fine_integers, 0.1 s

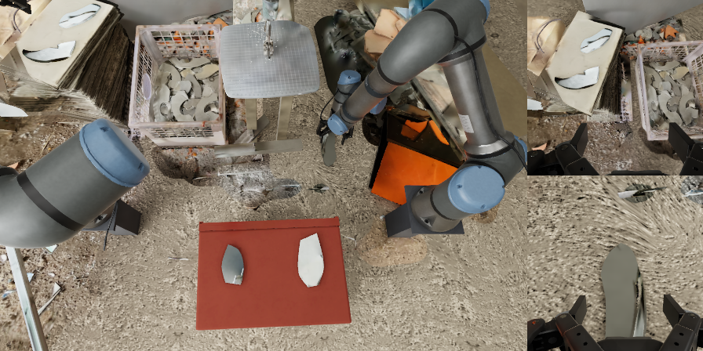R 355 -294 -532, -42 5 -90, 8 100 2, 87. L 371 615 111, 47 1 -89, 0 -100 -1, 88. Camera -257 13 656, 36 -1 -93, 1 -100 1
35537,-29409,-53181,-1021,-26988,-521,8741,37067,61523,11100,-30429,33,-7507,8759

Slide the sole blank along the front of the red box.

35424,-29327,-52999,-889,-26929,-246,8760,37068,61523,11102,-30429,33,-7507,8760
